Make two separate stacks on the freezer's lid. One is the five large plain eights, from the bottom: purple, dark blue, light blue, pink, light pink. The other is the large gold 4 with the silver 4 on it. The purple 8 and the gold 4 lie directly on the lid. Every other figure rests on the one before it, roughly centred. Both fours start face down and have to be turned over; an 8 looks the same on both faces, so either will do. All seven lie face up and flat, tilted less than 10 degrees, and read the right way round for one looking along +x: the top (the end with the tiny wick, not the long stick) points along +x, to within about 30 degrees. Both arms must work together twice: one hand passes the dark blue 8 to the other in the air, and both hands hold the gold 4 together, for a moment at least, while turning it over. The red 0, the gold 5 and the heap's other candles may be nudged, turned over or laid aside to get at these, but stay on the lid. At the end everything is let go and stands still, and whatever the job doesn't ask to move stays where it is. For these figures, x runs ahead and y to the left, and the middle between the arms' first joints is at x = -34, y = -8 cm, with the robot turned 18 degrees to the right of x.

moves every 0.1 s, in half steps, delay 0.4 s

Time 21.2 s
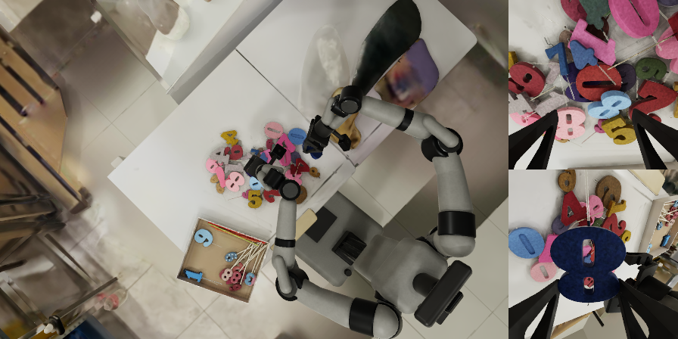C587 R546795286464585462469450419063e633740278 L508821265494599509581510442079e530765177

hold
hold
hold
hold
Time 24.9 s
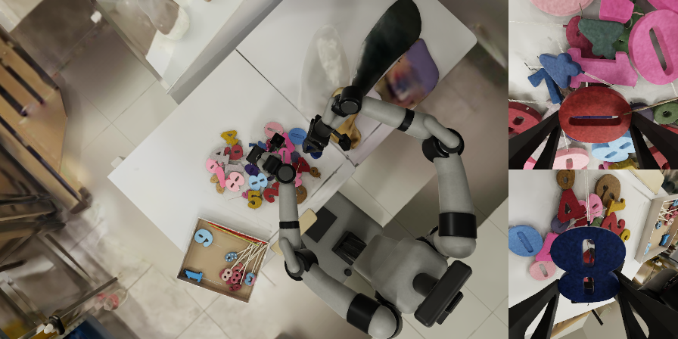C587 R546794286464585462469450419063e633739278 L509833276498600509583506444070e537768191

L497490496
L500494498
L500494498
L500494498
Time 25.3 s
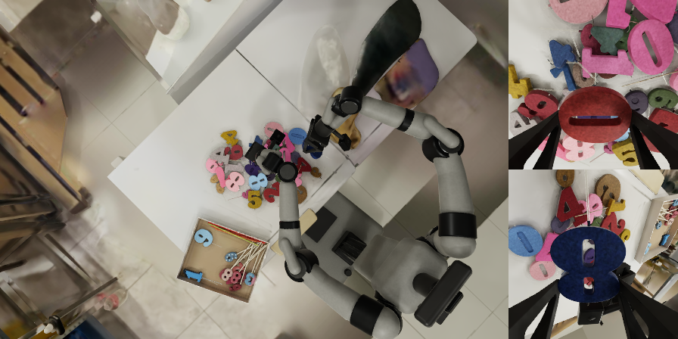C587 R546794286464585462469450419063e633739278 L508824278497600509582508444070e536763191

L498494498
L500496500
hold
hold
hold
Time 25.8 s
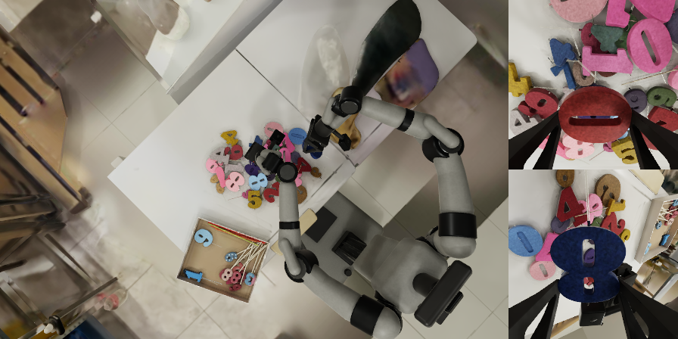C587 R546794286464585462469450419063e633739278 L508823277497600509582508444070e536763191

L497496492
L491494485
L480490463
L473488446
L462490431496498503490e470474442
L462494427e474472439
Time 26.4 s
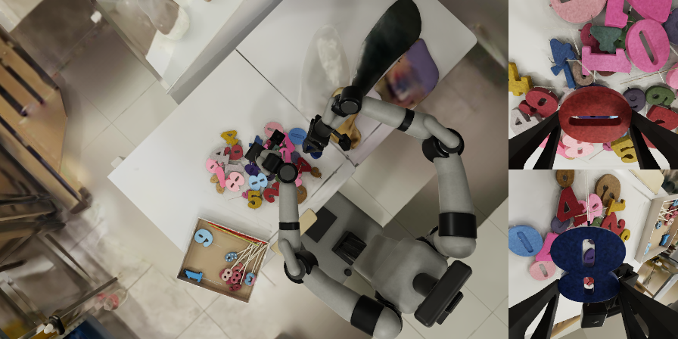C587 R546794286464585462469450419063e633739278 L508822277497600510582507444070e535762189

L461492436
L463498437498500502490
L463506435
L465512435
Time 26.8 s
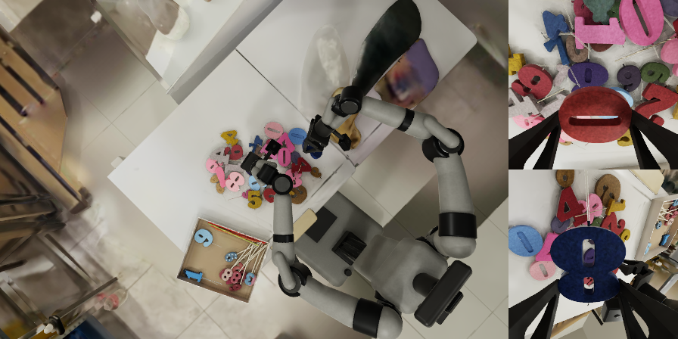C587 R546794286464585462469450419063e633739278 L504819267499600509583506444070e531759180

L465522437
L467532435498500500490
L469532438
L470536440498498502490
